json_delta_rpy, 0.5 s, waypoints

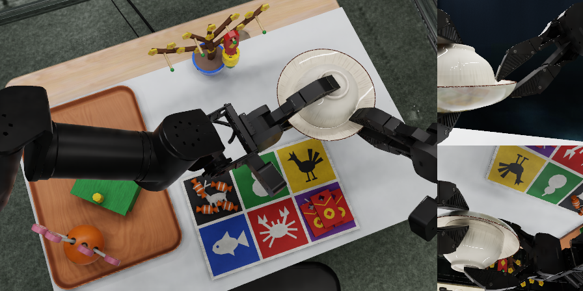R 389 -218 152, 57 57 -60, 42 42 80, 23. L 445 -163 163, 50 -87 -1, -1 0 -100, 78. Camera 150 39 877, 26 0 -96, -1 -100 0

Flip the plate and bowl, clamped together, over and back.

{"right": {"position": {"x": -3.8, "y": -2.6, "z": 0.3}, "rotation": {"roll": -0.1, "pitch": 0.3, "yaw": -0.2}}, "left": {"position": {"x": -0.1, "y": -0.5, "z": -0.1}, "rotation": {"roll": 0.0, "pitch": 0.0, "yaw": -0.1}, "grip": 0.34}}
